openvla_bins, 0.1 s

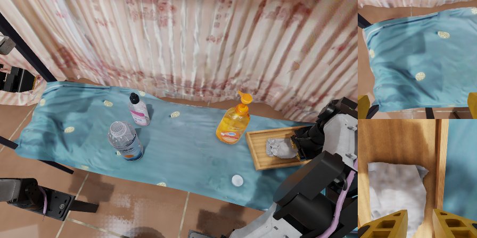R 417 112 647, 13 47 87, 13 86 -49, 24. L -457 -111 518, 10 2 99, 97 22 -10, 94. Camera 702, 0 -48 -87

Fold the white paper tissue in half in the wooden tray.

123 121 122 128 128 128 67 128 128 128 128 128 128 255
